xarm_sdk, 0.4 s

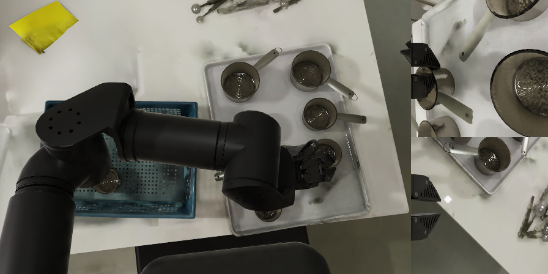R 443 -446 111, 25 32 -92, 70 -71 -6, 19. L 231 -249 43, 4 -62 -78, 100 0 5, 9. Camera 163 -6 862, 20 1 -98, -12 -99 -4
right.set_servo_cartesian([443.0, -446.3, 110.6, -176.5, -23.5, 43.5])
right.set_gripper_position(147)
left.set_servo_cartesian([230.8, -249.5, 42.5, 176.5, 38.2, 87.8])
left.set_gripper_position(72)

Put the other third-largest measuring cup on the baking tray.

right.set_servo_cartesian([443.1, -446.3, 110.6, -176.5, -23.5, 43.4])
right.set_gripper_position(155)
left.set_servo_cartesian([231.0, -249.8, 33.9, 176.7, 38.2, 87.9])
left.set_gripper_position(0)
